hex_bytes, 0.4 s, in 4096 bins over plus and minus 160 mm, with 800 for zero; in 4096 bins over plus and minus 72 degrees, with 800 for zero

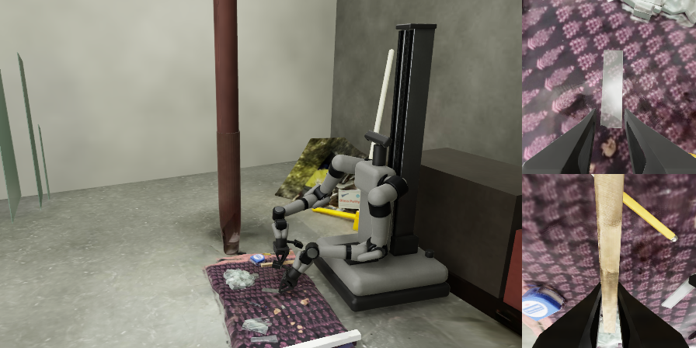R 99 1046 1962, -1 100 0, 16 0 -99, 18. L 96 1097 1791, -55 83 10, 19 1 98, 35. Camera 1116, 0 29 96, 100 0 0

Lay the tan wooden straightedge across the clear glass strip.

7CD86B80C8087FF8B9F3E8615BE6A672E814A51991
